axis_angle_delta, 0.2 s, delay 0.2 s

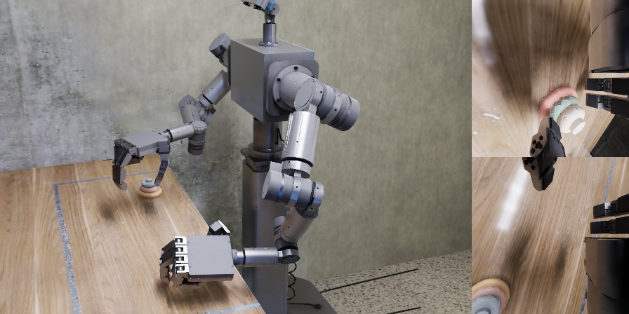R 401 -58 154, -1 13 -99, -91 42 6, 91, tips -105 -29 156, -158 -125 151, -135 -146 152, -51 -80 42, -35 -101 41. L 354 351 42, 9 -56 -83, 86 45 -22, 72, tips -107 45 149, -138 121 149, -114 139 148, -47 84 39, -29 104 39. Base. Head 0 60. Camera 656 1703 878, -30 -89 -34, -95 32 0

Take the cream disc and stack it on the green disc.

right position: 0.0 0.0 0.0; gripper: 8.9; thumb: 0.0 0.0 0.0; index: 0.0 0.0 0.0; middle: 0.0 0.0 0.0; ring: 0.0 0.0 -0.1; little: 0.0 0.0 0.0
left position: 0.0 -0.3 3.8; rotation: 0.58 0.81 0.06 0.4; gripper: 8.9; thumb: 0.0 -0.4 0.2; index: -0.8 0.9 -0.1; middle: -0.8 1.0 0.0; ring: 0.0 0.0 0.0; little: 0.0 0.0 0.0
base: 0.0 0.0 0.0
head: 0.0 -0.1
